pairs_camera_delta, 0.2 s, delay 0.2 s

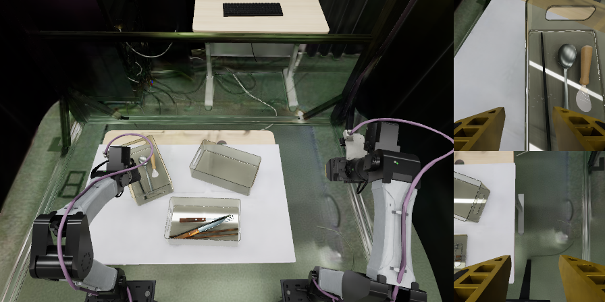R 328 57 753, -4 11 99, 100 0 4, 46. L -377 88 967, -29 1 96, 89 -36 27, 47. Camera 959, 3 -57 -82

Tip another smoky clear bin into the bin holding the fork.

R: grip=+1 | L: position x=-8 y=-6 z=+32 rotation rx=+1.4 ry=+0.1 rz=+0.6 grip=-1
